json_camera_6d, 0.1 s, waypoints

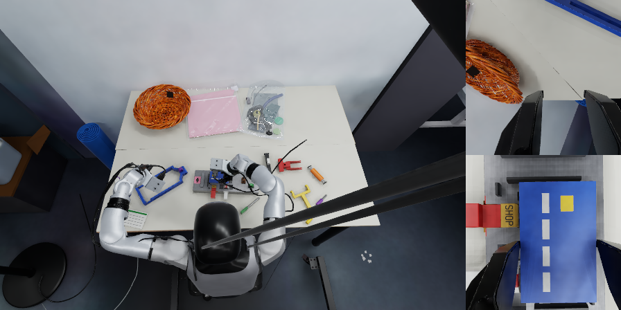R -55 94 1078, -49 40 77, 5 -87 48, 53. L -343 61 974, -8 -10 99, -58 81 3, 28. Camera 1046, -2 -49 -87
{"right": {"position": [-0.055, 0.094, 1.078], "rotation": [-0.868, -0.274, -0.414, 0.046, -0.875, 0.482], "gripper": 0.053}, "left": {"position": [-0.343, 0.061, 0.974], "rotation": [0.809, 0.574, 0.122, -0.582, 0.813, 0.031], "gripper": 0.028}}

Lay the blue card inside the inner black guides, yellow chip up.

{"right": {"position": [-0.051, 0.098, 1.086], "rotation": [-0.874, -0.275, -0.400, 0.047, -0.869, 0.493], "gripper": 0.040}, "left": {"position": [-0.344, 0.062, 0.974], "rotation": [0.807, 0.577, 0.128, -0.584, 0.811, 0.025], "gripper": 0.028}}
